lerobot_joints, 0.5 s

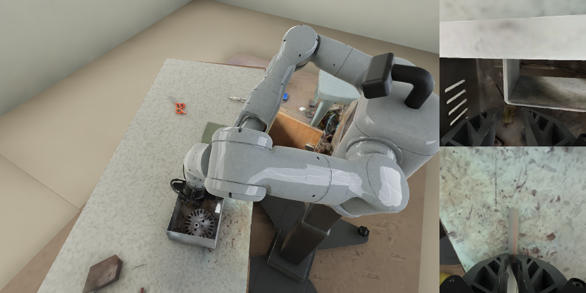R joints 10 -89 -36 -94 93 53 6, 316 61 15, 0 0 -100, 100 0 0, 7. L joints 149 58 -108 -101 -77 34 -9, 427 279 18, 18 14 -97, -93 -31 -22, 20. Camera 128 572 853, 32 -54 -78, -86 -51 0
{"right_j1.pos": 10.1, "right_j2.pos": -89.2, "right_j3.pos": -35.8, "right_j4.pos": -94.3, "right_j5.pos": 93.1, "right_j6.pos": 53.1, "right_j7.pos": 5.6, "right_grip.pos": 9, "left_j1.pos": 148.6, "left_j2.pos": 58.0, "left_j3.pos": -107.8, "left_j4.pos": -101.3, "left_j5.pos": -77.0, "left_j6.pos": 33.8, "left_j7.pos": -8.9, "left_grip.pos": 26}

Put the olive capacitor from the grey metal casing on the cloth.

{"right_j1.pos": 15.0, "right_j2.pos": -89.5, "right_j3.pos": -36.6, "right_j4.pos": -96.2, "right_j5.pos": 96.5, "right_j6.pos": 51.9, "right_j7.pos": 6.7, "right_grip.pos": 24, "left_j1.pos": 148.5, "left_j2.pos": 57.5, "left_j3.pos": -107.7, "left_j4.pos": -101.7, "left_j5.pos": -76.8, "left_j6.pos": 33.5, "left_j7.pos": -8.3, "left_grip.pos": 0}
